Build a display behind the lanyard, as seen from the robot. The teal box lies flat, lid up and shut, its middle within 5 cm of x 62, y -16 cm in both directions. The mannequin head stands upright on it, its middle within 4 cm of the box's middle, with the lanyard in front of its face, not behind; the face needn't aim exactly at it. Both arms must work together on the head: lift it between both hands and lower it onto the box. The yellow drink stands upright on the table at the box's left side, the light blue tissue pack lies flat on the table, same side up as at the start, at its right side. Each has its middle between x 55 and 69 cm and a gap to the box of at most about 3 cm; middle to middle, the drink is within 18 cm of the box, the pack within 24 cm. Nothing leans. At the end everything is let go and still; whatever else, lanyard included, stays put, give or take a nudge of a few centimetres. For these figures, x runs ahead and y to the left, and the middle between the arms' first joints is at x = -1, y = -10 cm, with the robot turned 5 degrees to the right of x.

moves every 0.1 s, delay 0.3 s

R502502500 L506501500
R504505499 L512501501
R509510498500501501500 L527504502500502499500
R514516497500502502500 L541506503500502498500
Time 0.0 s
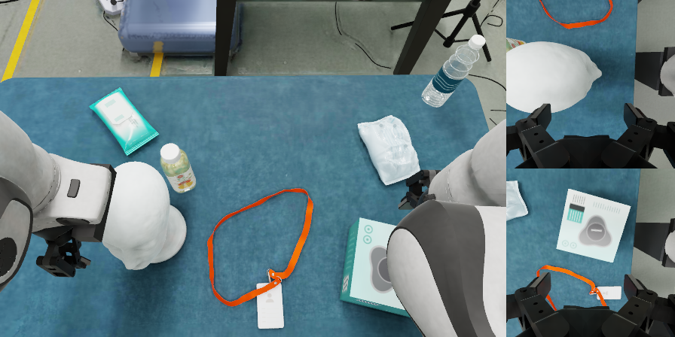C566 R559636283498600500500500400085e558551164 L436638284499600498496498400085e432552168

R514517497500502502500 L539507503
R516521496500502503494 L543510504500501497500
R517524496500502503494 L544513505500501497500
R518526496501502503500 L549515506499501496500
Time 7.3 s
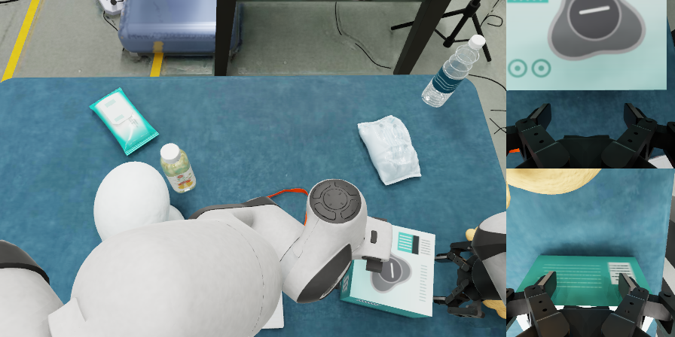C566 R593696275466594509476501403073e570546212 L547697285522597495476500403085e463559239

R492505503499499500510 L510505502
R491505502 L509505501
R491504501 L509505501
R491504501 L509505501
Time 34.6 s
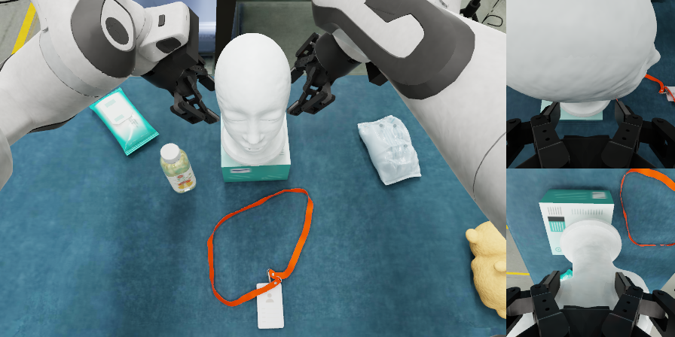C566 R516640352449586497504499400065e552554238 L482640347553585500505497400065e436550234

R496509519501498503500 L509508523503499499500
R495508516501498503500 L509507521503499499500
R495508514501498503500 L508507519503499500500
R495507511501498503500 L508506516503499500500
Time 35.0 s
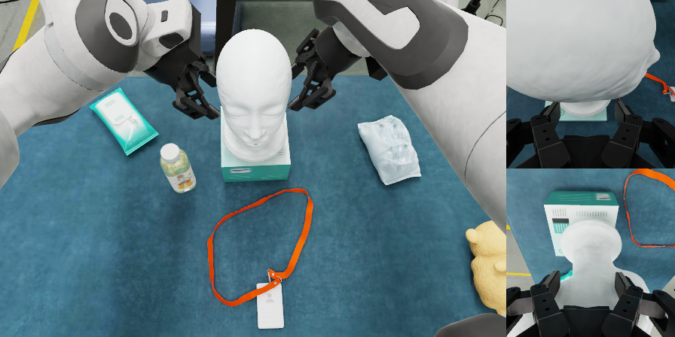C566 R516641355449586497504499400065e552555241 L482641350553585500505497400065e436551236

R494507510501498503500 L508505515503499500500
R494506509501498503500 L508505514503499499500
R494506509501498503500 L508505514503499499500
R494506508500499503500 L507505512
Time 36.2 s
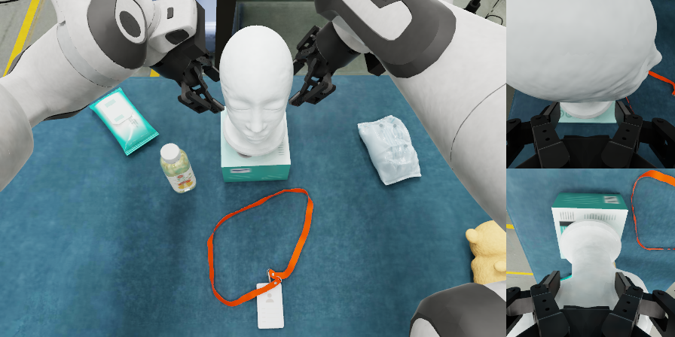C566 R517644359449586497505499400065e552558245 L483643354552585503506499400065e436553240

R493498498 L504499501
R493498498 L504499501
R493498498 L504499501
R493498498 L504499501
R492498498 L504499501
R492500498 L504501501
R492502498 L504503501
R492506498 L503509501
R491510499 L503514502
R491515500 L502519503
R491518501 L502523503
R491518502 L502522504
R491517502 L502519504503501499500
R492513501 L503513504503501499500
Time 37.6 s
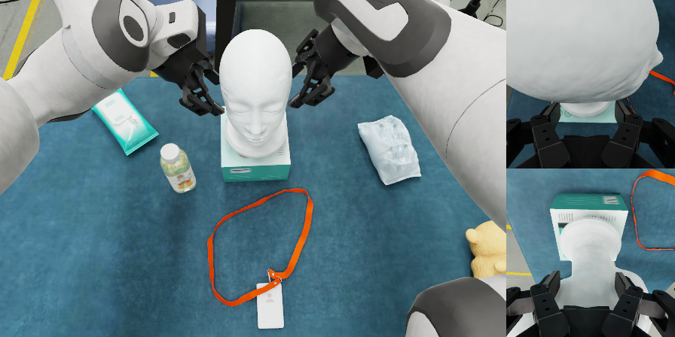C566 R517647359448585496505498400065e552559246 L483647355552585502507498400065e436554242

R493510501 L502509504503501499500
R495507501 L499505504503500499500
R498505502 L495504504503500499500
R503503502502501501511 L491503503503500498511
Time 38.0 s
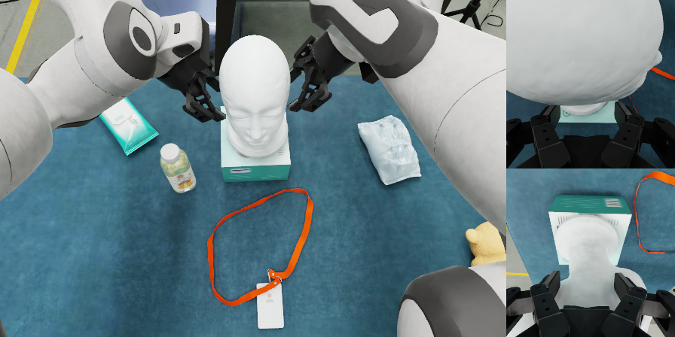C566 R516651359448585495507498400065e551561248 L484652355552586501506497400065e436555244

R507503502502501501511 L488503503503500498511
R509503502502501501509 L486502503503500498509
R511504501502501500508 L482501502503500499507
R512505501501501500507 L479501502502499499507
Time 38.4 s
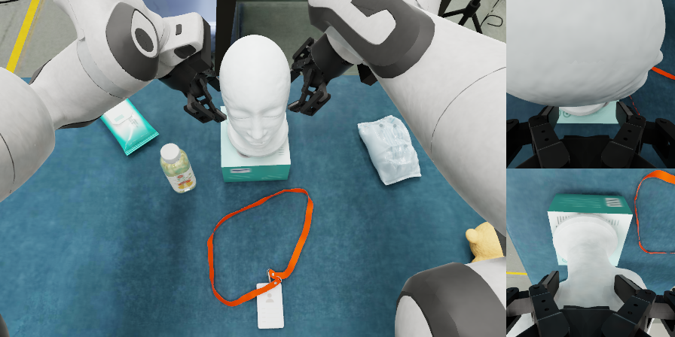C566 R516652360447585495507498400075e551561249 L484653355552585501506498400075e436555244

R514505500501500499505 L477501502502499499507
R516506500 L476501502
R517506500 L476501501
R515505499 L478501500
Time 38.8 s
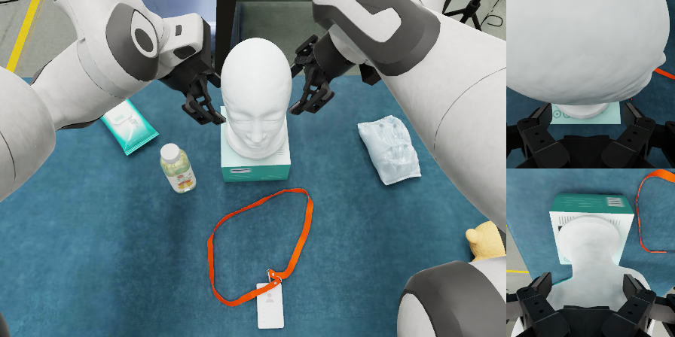C566 R516652360446584496506499400083e552561249 L484653355552585501506498400083e436555244

R513505499 L480501500
R511505498 L481501499
R511505498 L481501499
R511505498 L483501499
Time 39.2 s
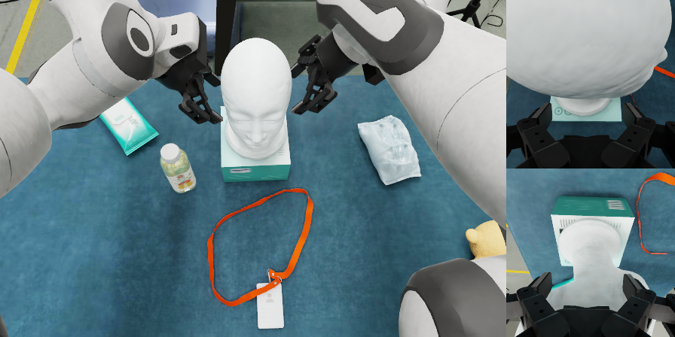C566 R518652361446584496506499400083e552561249 L483653356552585502506498400083e436555244

R510504498 L488500498
R508503498 L495498497
R504502497 L500496496
R502502496 L502496496
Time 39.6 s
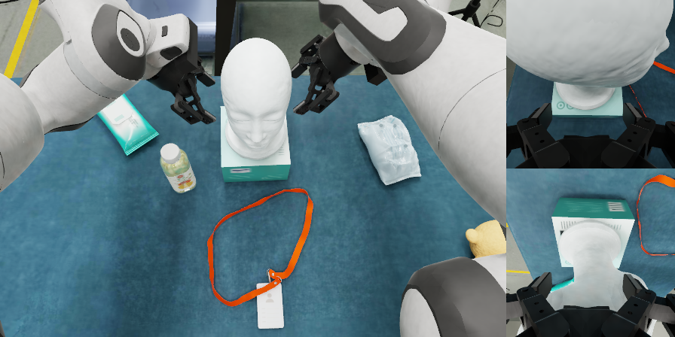C566 R520652361446584496506499400083e552561249 L478654356553585503506499400083e435555244

R500502496 L502497497
R500501497 L502499498
R501500497 L502500499
R501499498 L502501500
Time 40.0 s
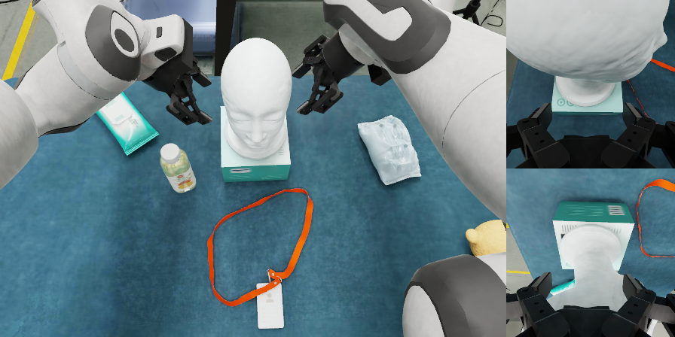C566 R520653361446584496507499400083e553561249 L477653356553585503506500400083e435555243

L502501501
hold
R501498499
hold
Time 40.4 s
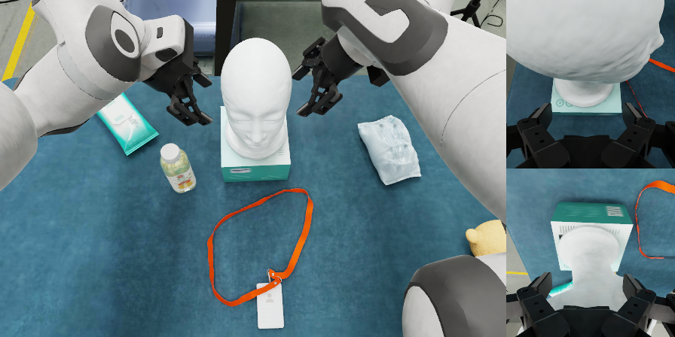C566 R520654360447585495507499400083e553561249 L478653355553585503506500400083e435554243

hold
hold
hold
hold
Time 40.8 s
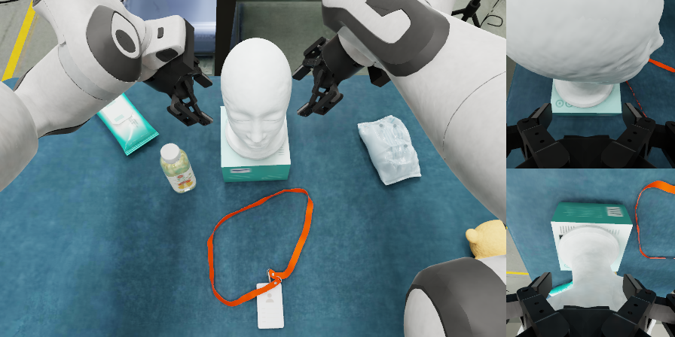C566 R521653360447585496507500400083e553561249 L478653355553585503506500400083e435554243

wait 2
R504500501 L495500501
R509499502 L491498501
R524501502 L481498498500500499500
R538504503500499498500 L472497495
R533503502 L476497494
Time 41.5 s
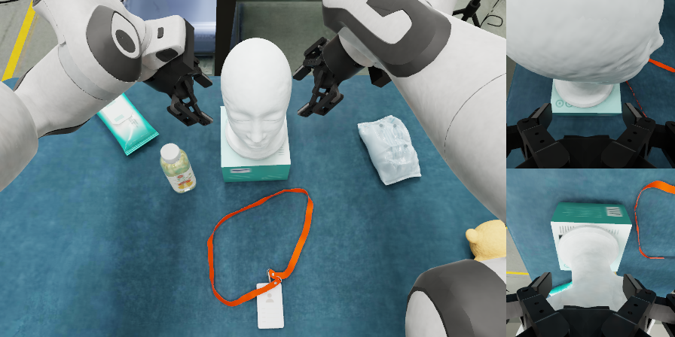C566 R521653360447585496506500400083e553561249 L478653355553585503506500400083e435554243

R536508501500497499500 L476498490501502497500
R536513500499496499500 L477499486501502496500
R540518499499495498500 L476500482501502495500
R531516499498495499500 L480499483501502497500
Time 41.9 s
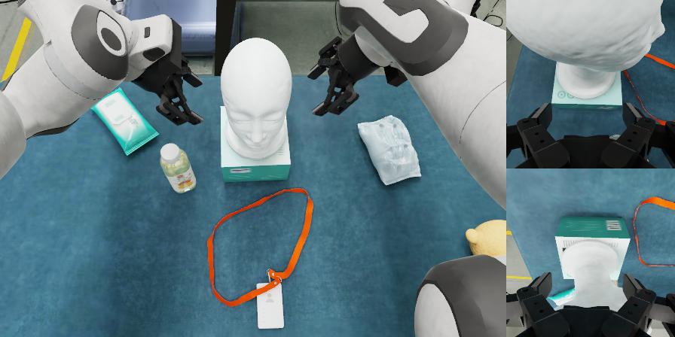C566 R531654361449586498505501400083e555561249 L471653355554584503508499400083e433554243

R532518500498495499500 L480500482501502497500
R534519501498494499500 L481500482501502497500
R539521503499494498500 L480501480501502496500
R533518504499494499500 L483501482501502496500
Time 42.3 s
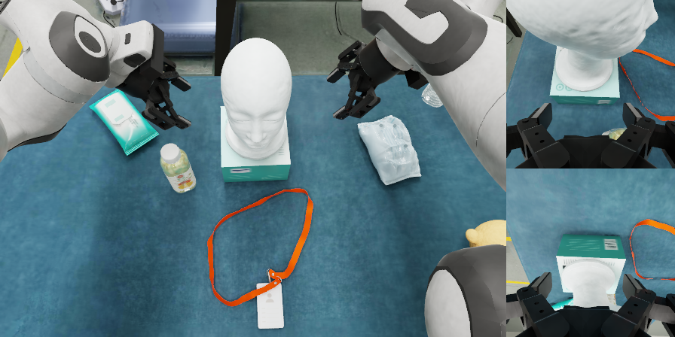C566 R542658361452588498507501400083e558562250 L466654353557582503508499400083e431554242

R535519505499494498500 L482502482502502496500
R536519507499494498500 L481502482502502496500
R540521508498494497500 L480503480502503495500
R533518508498495498500 L482501482501502496500
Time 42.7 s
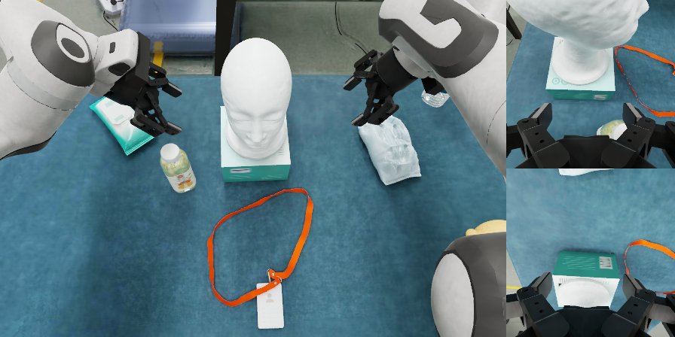C566 R552663360455589497510501401083e560563252 L461656350560580503508499400083e430553241

R535519508498495499500 L482502482501502496500
R537520508499494499500 L482502482502502496500
R542522507499494498500 L481504481502502496500
R535518507499494499500 L484502483502502496500
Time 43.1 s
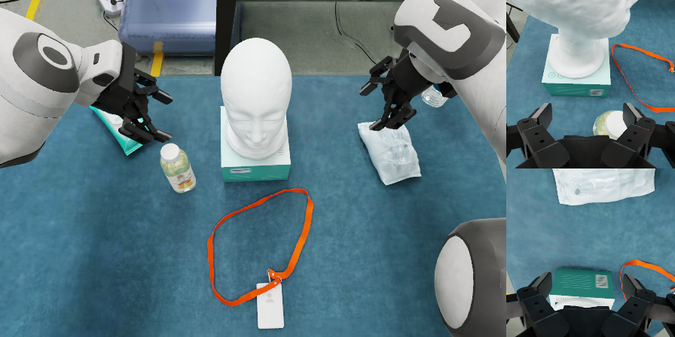C566 R563669360458591496513501401083e563566255 L456658347563578503507498400083e429553240

R536519507498495498500 L483503483502502496500
R537520508499494498500 L482503483502502496500
R541522508499494498500 L481505482502502495500
R534519508499495499500 L484504484501502496500
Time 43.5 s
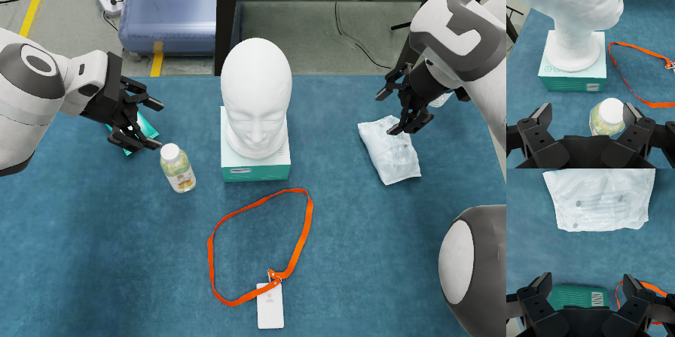C566 R574674360461592495516501401083e565569258 L452660345566575504507499400083e427553239

R537521508499495498500 L483505484501501496500
R538522508499494498500 L483506485502501495500
R541523508499494498500 L483508485502501495500
R535520508499495498500 L485508486502502496500
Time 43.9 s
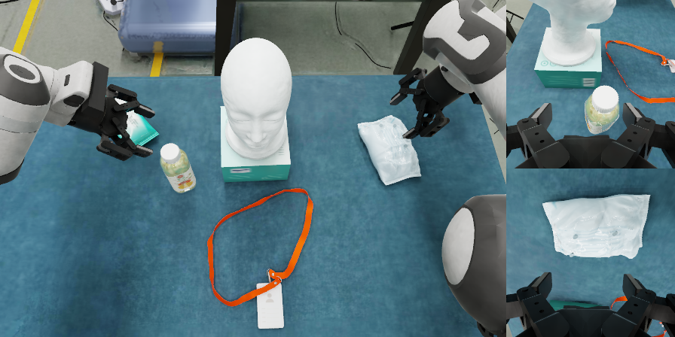C566 R584679361464593495518501402083e569573261 L447662341568573504507498400083e425553239

R532519508499495498500 L486508487501502496500
R528516508499495499500 L488507489501502496500
R524514508499495499500 L490507491501502496500
R522513508499496499500 L490507492502502497500
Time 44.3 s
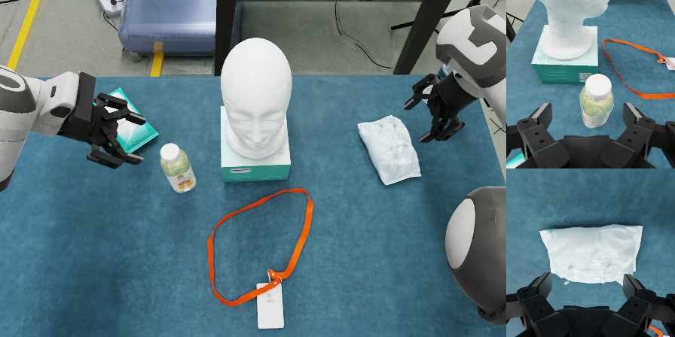C566 R595684361467594494521501402083e572577263 L443664338571571504507499400083e424553239

R519512507498496500500 L492507493502501497500
R516511506498497500500 L493506493501501497500
R514510505498497500500 L494505493501502497500
R512509504498497500500 L494504494501502497500
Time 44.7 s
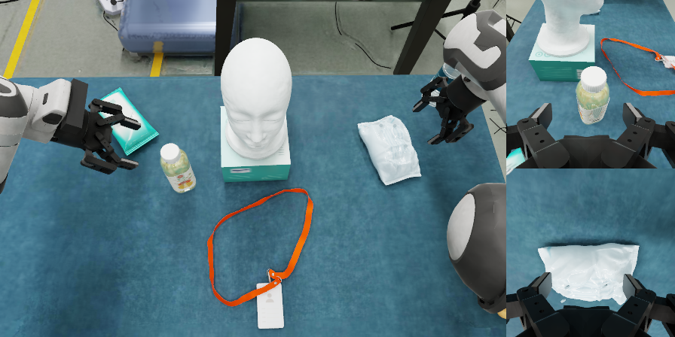C566 R601687362469595494523501403083e574580265 L440665337572569505507499400083e423553239

R512508504498496500500 L494504494501502498500
R512508504499496501500 L494504495502501498500
R510507504499497501500 L495503495502501498500
R508506504498497501500 L496503495
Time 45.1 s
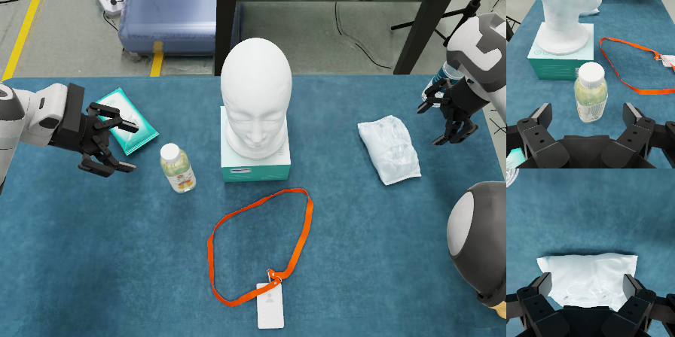C566 R604689362471595493524501403083e575582266 L439666336573568504507499400083e422554240

R505505504498498501500 L497502495
R503504504498498501500 L498502496
R503504503498498501500 L498502496
R503503503498498501500 L498502496
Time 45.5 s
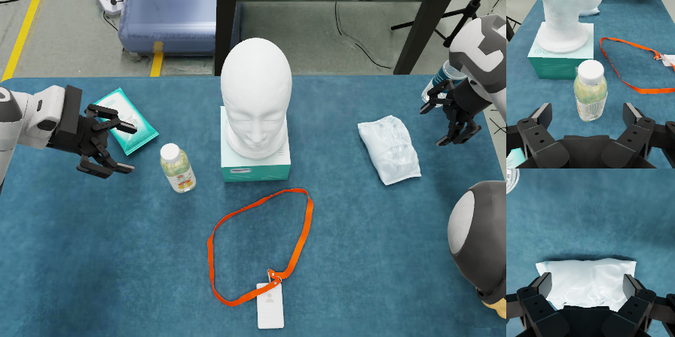C566 R606690363471595494525501403083e576583267 L438667336573568505508499400083e422554240

R503503503 L498501496
R503501505 L498501497
R502499505
R501497504
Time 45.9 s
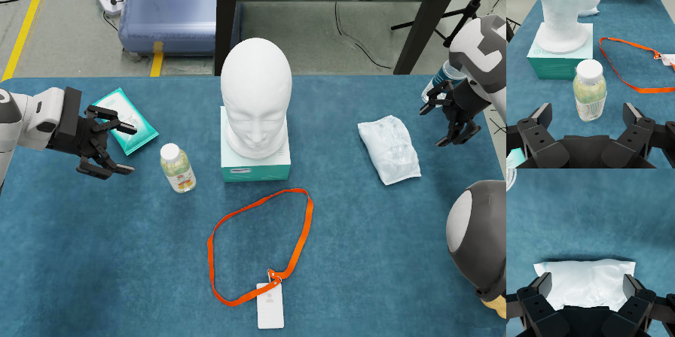C566 R606691362470595492526499403083e576585267 L438667335574567505507500400083e422554240

R500497502
R500497500
R499499499
R499500498
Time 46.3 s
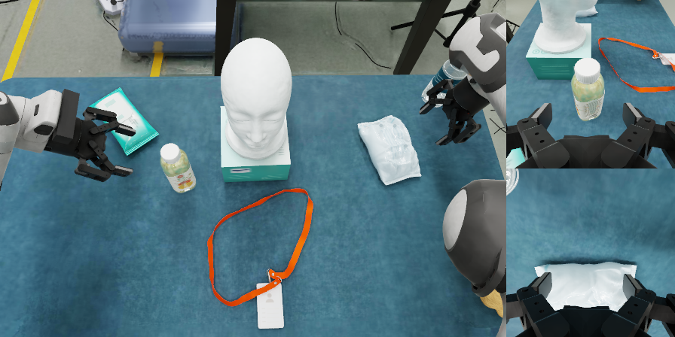C566 R606691364471595491527499404083e577587268 L438667334574567505506500400083e421554240

R499500498
R499500498
R499500498
R499500498
R499500498
R498500498
R498500498
R498504498
R498509498
R496521499
R496532500
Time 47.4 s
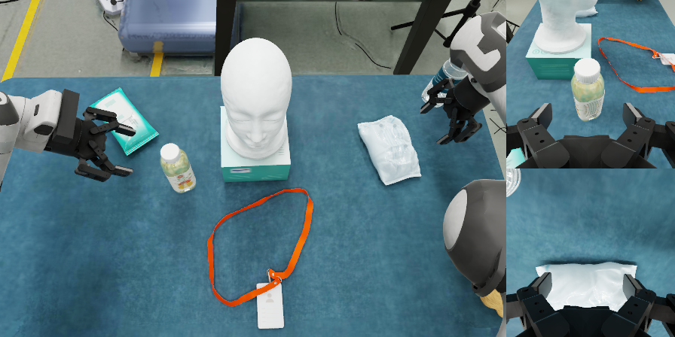C566 R606691363470595491527499404083e577587269 L438667334574567505506500400083e421554240

R495542502
R494548504
R492542504503502500500
R490534505503502500500
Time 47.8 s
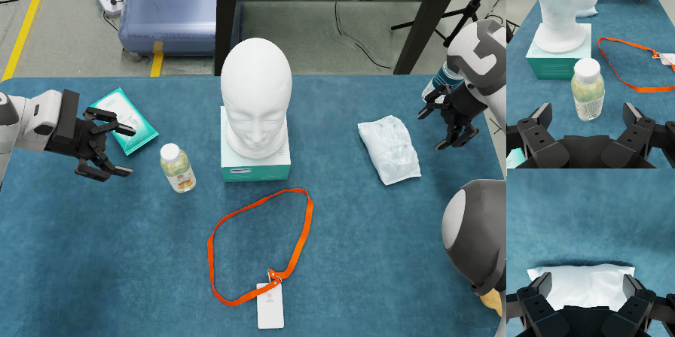C566 R606697361470595489527498404083e577588269 L438667334574567505506500400083e421554240

R485521502503506500500
R480510500503510500500
R472504495503517499500
R464499490502522499500
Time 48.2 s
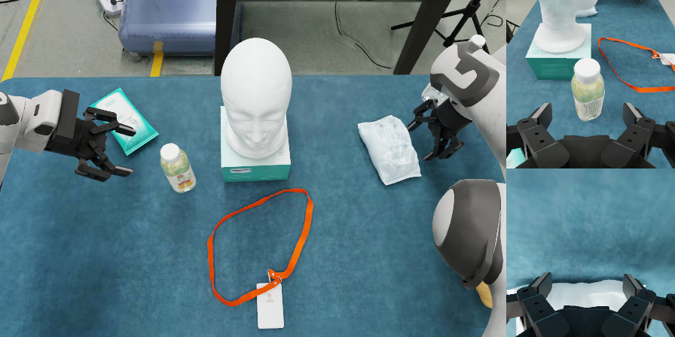C566 R603709360470595489526497404083e576591271 L438667334574567505506500400083e421554240

R455495487502525499500
R449493485501527499500
R460492487501520499500
R459493489501517499500
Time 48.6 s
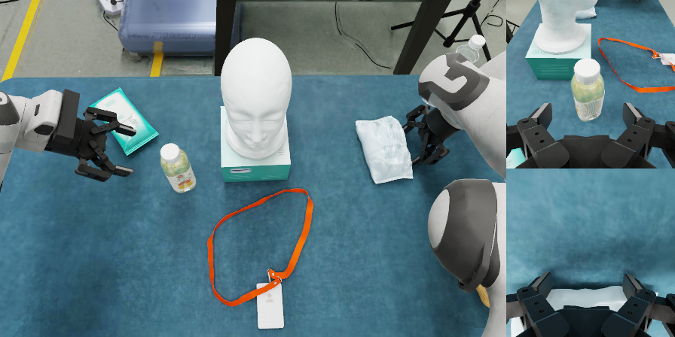C566 R596711359468595496511499401083e573588270 L438667334574567505506500400083e421554240

R458493493501516499500
R467494496501514499500
R462495500501511499500
R458495503502509499500
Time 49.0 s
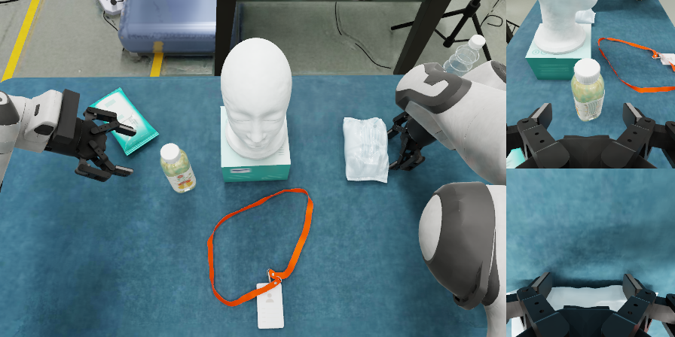C566 R584711356468595501494498400083e567582267 L438667334574567505506500400083e421554240

R466495504502507499500
R462495507502503499500
R462495509502501499500
R468496509502500499500
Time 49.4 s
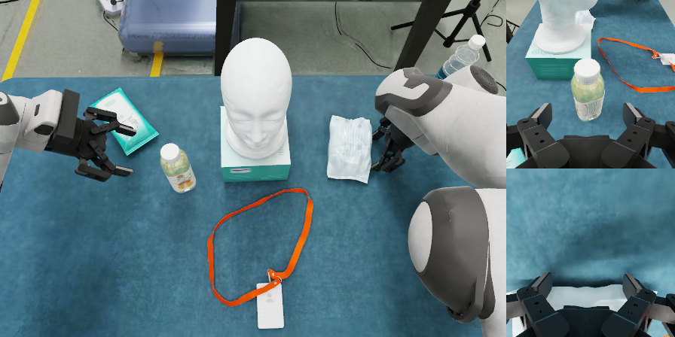C566 R573711356468595502487498401083e563579266 L438667334574567505506500400083e421554240

R470496510502498498500
R473497511502496498500
R477497511501495498500
R481497512501495498500
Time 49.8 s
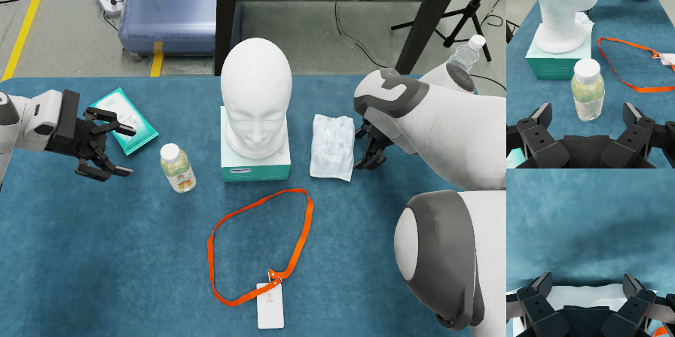C566 R563710357468595502490498401083e559578266 L438667334574567505506500400083e421554240

R485497513501495498500
R487498513501495498500
R489499512501495499500
R489500512500494499500
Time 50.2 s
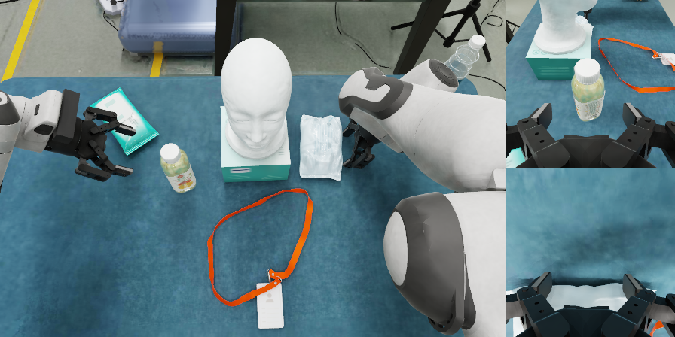C566 R557710358468595501496499400083e557578266 L438667334574567505506500400083e421554240

R490501511500495499500
R490502511500494499500
R490503511500494499500
R492503510500495499500
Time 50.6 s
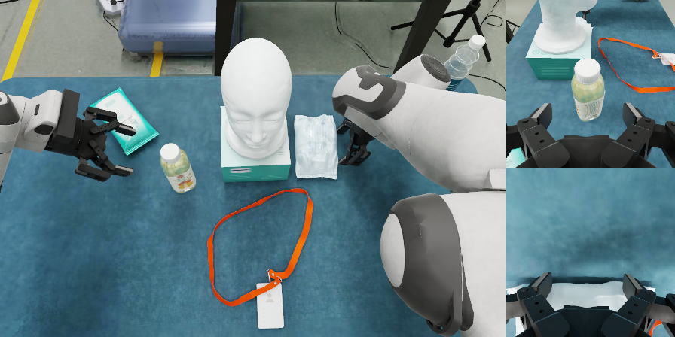C566 R554709359468595500500500400083e557579266 L438667334574567505506500400083e421554240

R494503509500497499500
R496503509
R498503508
R498503508
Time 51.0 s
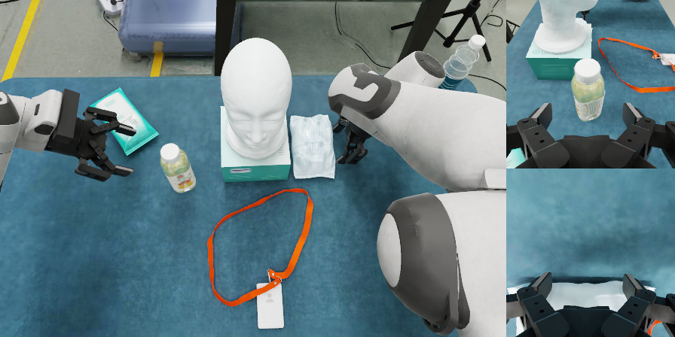C566 R552709360469595499504500400083e556579266 L438667334574567505506500400083e421554240

R498502508
R498502507
R498502505
R499501503
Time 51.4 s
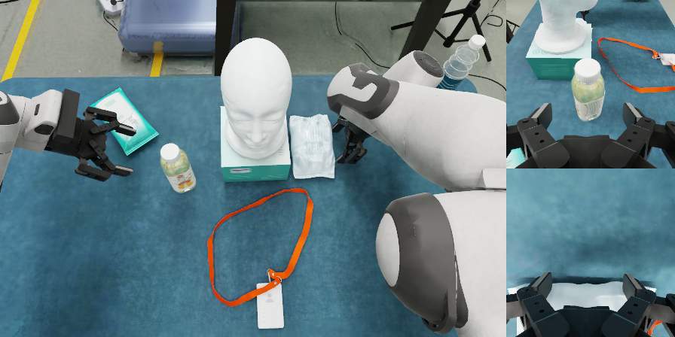C566 R552709360469595498505500400083e556580267 L438667334574567505506500400083e421554240

hold
hold
hold
hold
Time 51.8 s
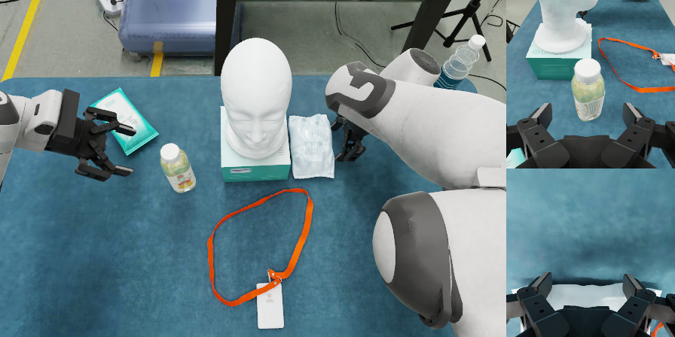C566 R551710362469595498506500400083e556581268 L438667334574567505506500400083e421554240

hold
hold
hold
hold
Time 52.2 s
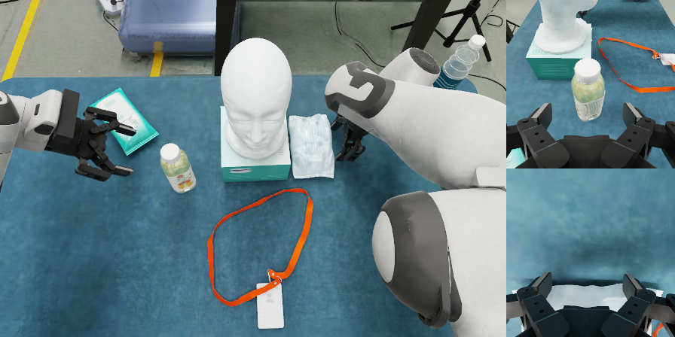C566 R551710362469595498505500400083e556581268 L438667334574567505506500400083e421554240

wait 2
R502498499 L503503501
R504497499 L506506501
R508491499 L515513501
R513486500 L522520502
R518474500 L529527502
R522464500 L534533501
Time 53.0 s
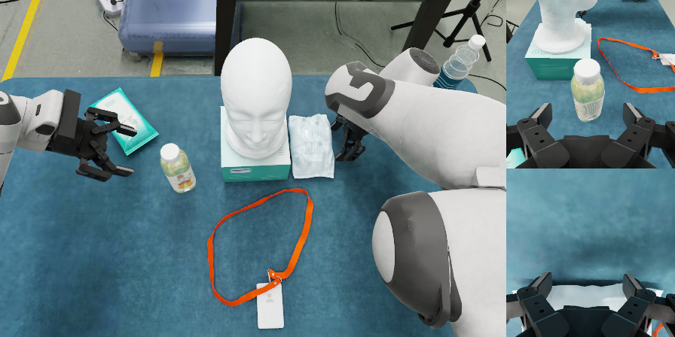C566 R552710362469595498505500400083e556581267 L439668334574567504506500400083e422554241

R525456498 L531532499
R526452496 L527529498
R521461495 L518521498
R525466491 L513516498
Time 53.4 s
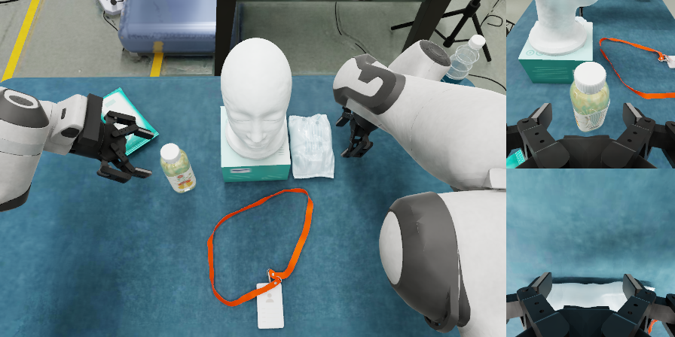C566 R557702363470595498505500400083e557578265 L448676336574567504507498400083e423556244

R530471488 L510513498
R531476486 L508511498503501501500
R536478483 L507509497503501501500
R539479481 L505508497503501501500
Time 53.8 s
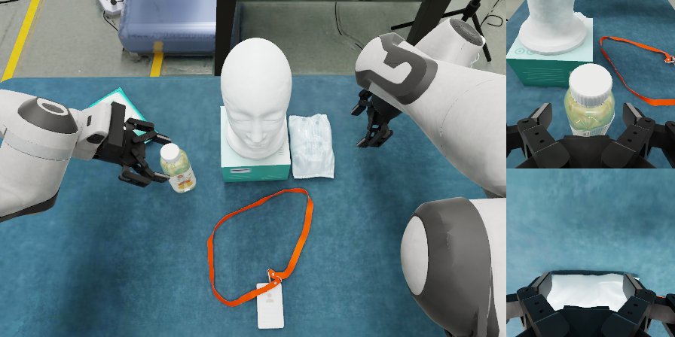C566 R564691363470595498505500400083e560573262 L454681336575567503507497400083e424558248

R541480480 L504507498503501500500
R542480478 L502505497503501500500
R540480478 L500504498503501500500
R529485482 L500503498503501501500
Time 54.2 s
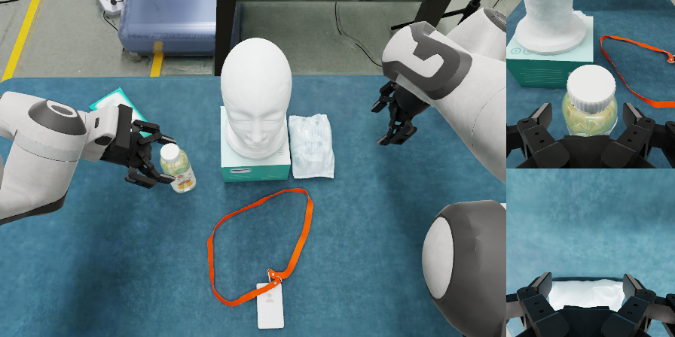C566 R575685360470595498503499400083e564570259 L456683336574567503507497400083e424559249

R520488485501498501500 L500502498503501501460
R514492487501497501500 L500502498503501501460
R507495489501497501500 L500499498503500500460
R503498490501497501500 L500496497502500500460
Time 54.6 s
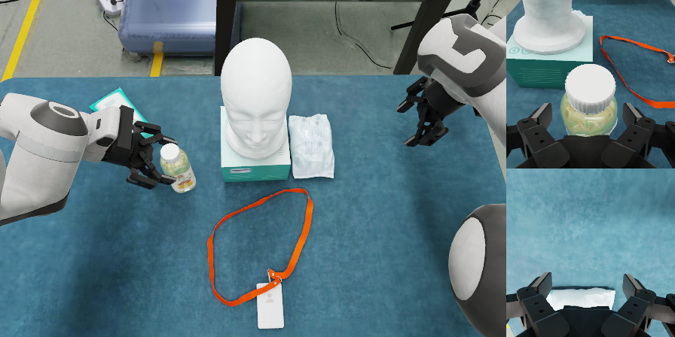C566 R586679357470595498502499400083e567568257 L456683336574567503506497400079e424559249

R501499491 L499489498501500500460
R500499492 L499483498501500501460
R500499492 L499481498501500501460
R500499492 L499478498
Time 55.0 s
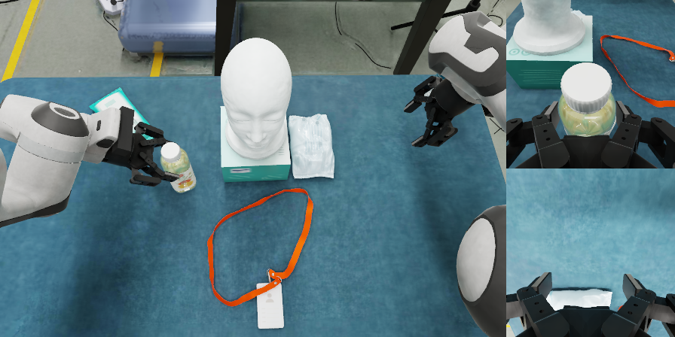C566 R588679356470595498503499400083e568568256 L457684336575566504506499400062e424559249

R501499493 L499476497
R501499495 L500475496
R501499498 L500475495
L500477494
